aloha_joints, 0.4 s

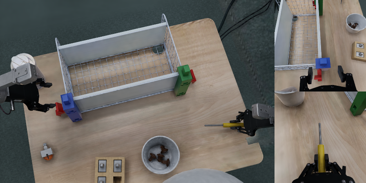R joints 55 71 -121 -71 50 -43 34, 276 -319 54, 20 76 -61, 97 -24 2, 14. L joints -98 52 126 -63 -63 -13 -71, 465 254 274, -1 -71 -71, -100 0 2, 59. Camera 110 77 1217, 30 -8 -95, -25 -97 0
[-1.717, 0.914, 2.205, -1.101, -1.107, -0.231, -1.234, 0.83, 0.953, 1.234, -2.108, -1.241, 0.864, -0.752, 0.600, 0.21]

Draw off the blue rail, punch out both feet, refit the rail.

[-1.717, 0.914, 2.205, -1.101, -1.107, -0.231, -1.234, 0.85, 0.913, 1.220, -2.109, -1.212, 0.886, -0.756, 0.591, 0.00]
